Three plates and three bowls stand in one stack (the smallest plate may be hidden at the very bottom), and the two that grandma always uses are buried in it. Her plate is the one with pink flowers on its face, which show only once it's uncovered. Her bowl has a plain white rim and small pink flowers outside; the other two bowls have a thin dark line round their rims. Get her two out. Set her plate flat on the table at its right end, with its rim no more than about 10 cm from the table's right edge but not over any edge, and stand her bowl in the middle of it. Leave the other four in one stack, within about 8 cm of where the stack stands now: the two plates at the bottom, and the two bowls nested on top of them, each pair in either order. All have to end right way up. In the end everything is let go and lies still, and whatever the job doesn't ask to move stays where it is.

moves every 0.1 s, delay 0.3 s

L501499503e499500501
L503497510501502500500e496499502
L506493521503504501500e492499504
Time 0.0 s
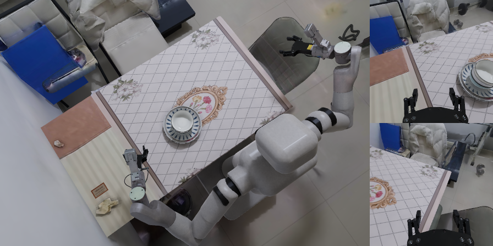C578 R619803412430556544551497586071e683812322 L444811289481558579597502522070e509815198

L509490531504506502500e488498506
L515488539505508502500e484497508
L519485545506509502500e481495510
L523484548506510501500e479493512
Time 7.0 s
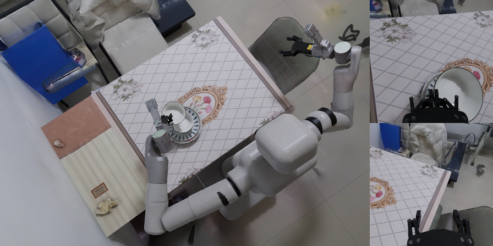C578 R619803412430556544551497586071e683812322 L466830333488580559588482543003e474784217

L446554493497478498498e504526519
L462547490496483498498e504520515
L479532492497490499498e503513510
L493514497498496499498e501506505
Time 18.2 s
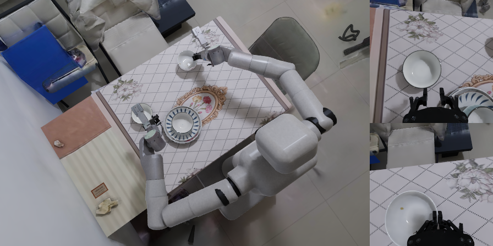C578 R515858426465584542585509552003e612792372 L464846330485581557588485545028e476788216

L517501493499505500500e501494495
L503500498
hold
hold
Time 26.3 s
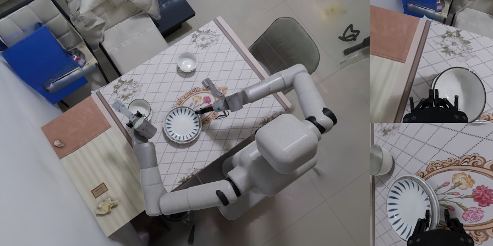C578 R518859344441581505571549550033e630800371 L432842332460584537562495578004e472792231

R496507496499500501500 L502517500
R496507496498500502500 L502517501
R497508498498501502500 L502517501
R497508498499501502500 L502518500
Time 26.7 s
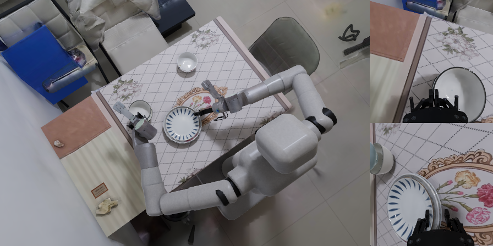C578 R517861342439579503570551550033e630801370 L432848332460584537562495578004e473793230

R498507497 L502515500
R498506498499500501500 L502513500
R498503499499500501466 L502508501500501499526
R500502500500500500466 L502505500500500499526
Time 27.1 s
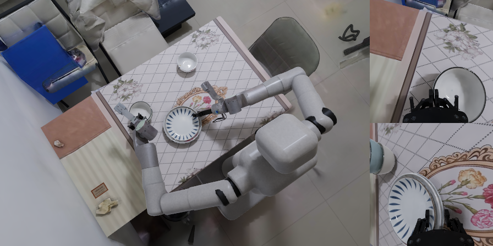C578 R515864341437578502569554548033e630803369 L432854332460584537562495578004e473795231

R499499500500500500479 L501503500500500499519
R499499500500500500484 L501503500
R499499500500499500484 L502502500
R499499500500499501484 L502502500
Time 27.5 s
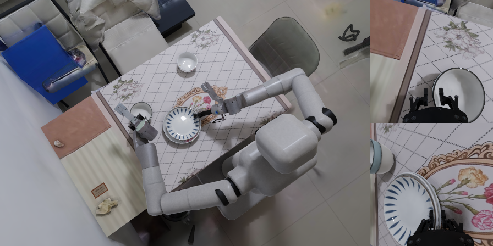C578 R515865340437578502569555548017e630804368 L432856332461584537562494578028e474795231

L502502500
R499498500 L501497499
R499498500 L501491499
R499498500 L501487498
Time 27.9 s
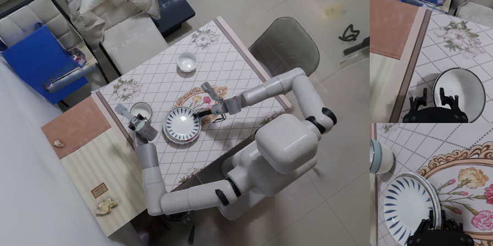C578 R515866341437577501568555548017e630804368 L432856332461584537562494578028e474795231

R499498499 L502485498
R499498500 L503486497
L503486498
L504487498
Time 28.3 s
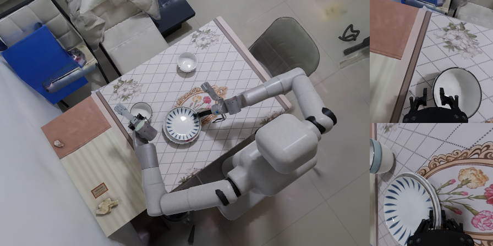C578 R515866341437577501568555548017e630804368 L433851331462585537562494578028e473794230

L503490498
L503491498
L504492498
L504492498
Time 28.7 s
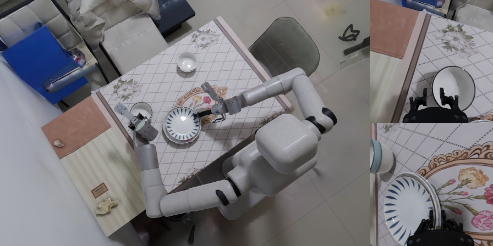C578 R515866341437577501568555548017e631804368 L434846331462584537562494578028e473792229

L504493498e498492497
L503493498e498491497
L502494498
L503495499
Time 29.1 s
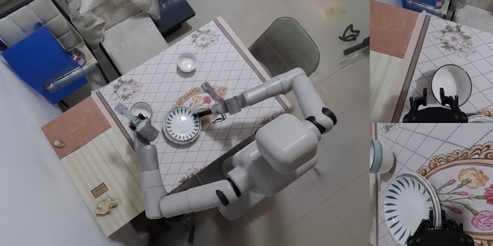C578 R515865340436577501568555548017e631804368 L436843330462584538562493578028e472790228

L503496499
L503496499
L502497499
L502497499
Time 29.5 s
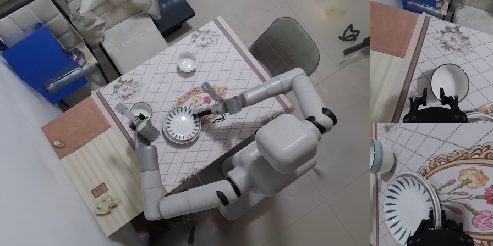C578 R515865340436577501568555548017e631804368 L437841329462584537562494578028e472788227

L502496499
L501497499
L501497500e498493499
L502497499e498492498
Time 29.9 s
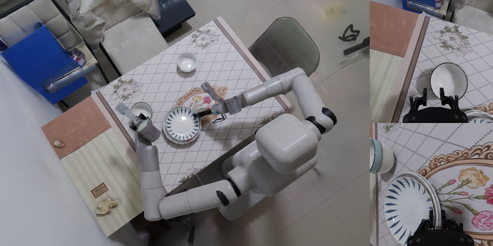C578 R515865340436577501568555548017e631804368 L438839329462585537562494578028e472788226

L502496499
L502497499
L502498499
L502498499
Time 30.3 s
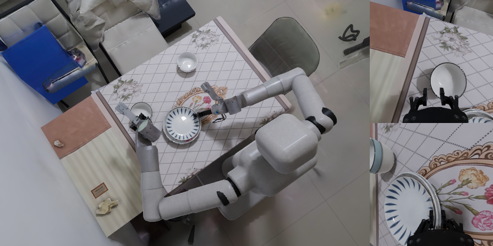C578 R515865340436577501568555548017e631804368 L438838329462584538562494578028e471786226

L502498499
L501498499
hold
hold
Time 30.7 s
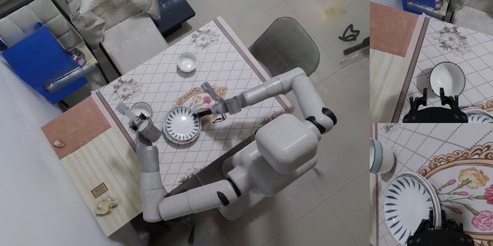C578 R515865340436577501568555548017e631804368 L439837328462584537562494578028e471785226

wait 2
L501502500e500501500
L505506501501502498500e502503497
L511511501502503496500e503506494
L515516500503504494500e505508491
L519519499504506493500e507510488
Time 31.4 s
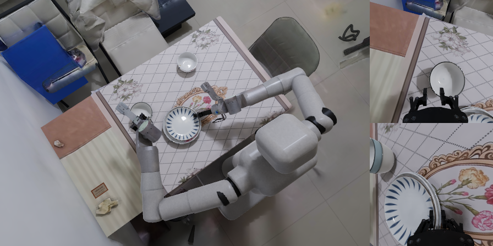C578 R515865341436577501568555548017e631804368 L440837329463584539563492577028e472786225

L522521496504507492500e508510485
L525522493504507490500e509510483
L526522490504506489500e510509482
L527521487503506490500e511507481
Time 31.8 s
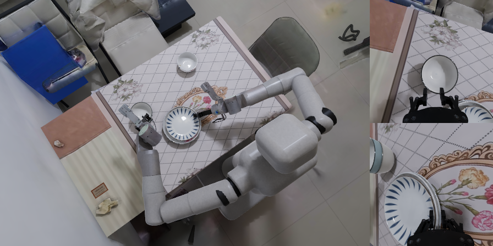C578 R515865340436577501568555548017e631804368 L447842329474585547568481571028e474789220

L528519485503507490500e512505480
L528517484504507490500e512503479
L526515481503506490500e512500479
L526513480502506490500e511498481
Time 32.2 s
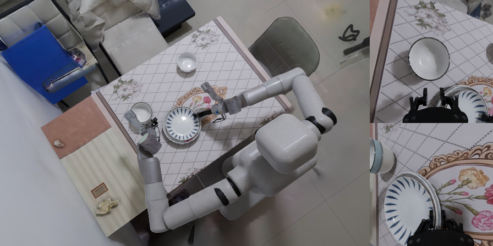C578 R515865340436577501568555548017e631804368 L458849326492584554571466562028e478792213

L524509481501506492500e510497483
L522507481501505493500e509495484
L519505483501504493500e508495486
L516506485500504494500e506495489
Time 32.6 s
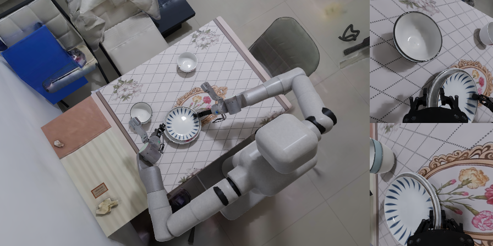C578 R515865340436577501568555548017e630804368 L469853319508581558571454554028e482791206

L512504489500503496500e504496493
L507503493e503497495
L504502496e501499498
L502501498
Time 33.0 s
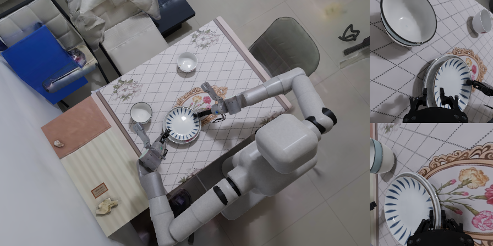C578 R515865340436577501568555548017e630804368 L475854314518579559570447549028e485790201

hold
hold
hold
L502505502500500499490
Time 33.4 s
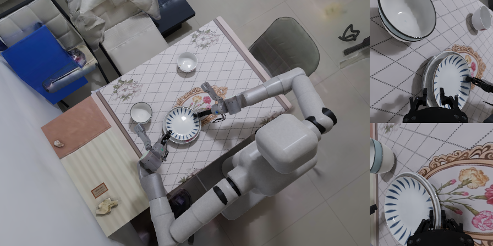C578 R515865341436577501568555548017e630804368 L476854313518579559570447549028e485789200

L504508505500500499490
L505510507501500499494
L506511508e498504505
L507512508e498505506
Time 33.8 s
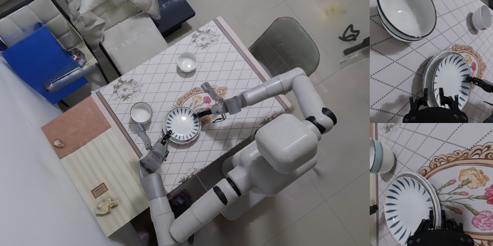C578 R515865341436577501568555548017e630804368 L477856314519579559569447549020e485790201

L506512506
L504507504
L504507503
L504509504
